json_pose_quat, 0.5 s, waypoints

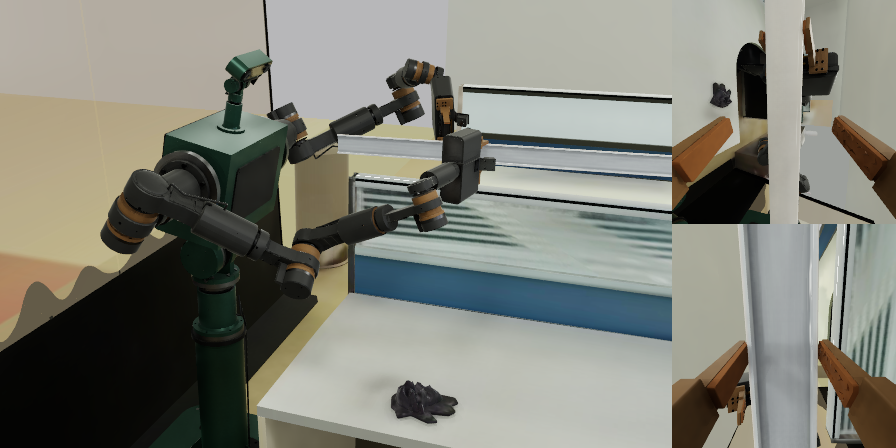R 669 28 484, 25 97 0, 0 1 -100, 46. L 572 95 505, 31 -90 -32, 1 -33 94, 72. Base. Camera 952 -1669 939, -33 88 -34, 94 35 0
{"right": {"position": [0.669, 0.028, 0.484], "rotation": [0.703, -0.700, 0.092, -0.089], "gripper": 0.046}, "left": {"position": [0.572, 0.095, 0.505], "rotation": [0.569, 0.807, 0.096, 0.123], "gripper": 0.072}, "base": [0.000, 0.000, 0.000]}

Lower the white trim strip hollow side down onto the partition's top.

{"right": {"position": [0.665, 0.041, 0.526], "rotation": [0.760, -0.638, 0.101, -0.078], "gripper": 0.000}, "left": {"position": [0.603, 0.068, 0.535], "rotation": [0.625, 0.763, 0.113, 0.124]}, "base": [0.000, 0.000, 0.001]}
